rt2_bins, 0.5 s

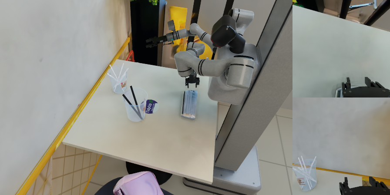R 510 -326 199, 92 26 -30, 27 -96 -1, 64. L 159 -140 52, -9 -20 -98, -97 -22 13, 47. Camera 166 910 963, 20 -67 -71, -96 -28 0

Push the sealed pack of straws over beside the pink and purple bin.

0 128 128 128 128 128 128 0 123 160 109 129 127 124 65
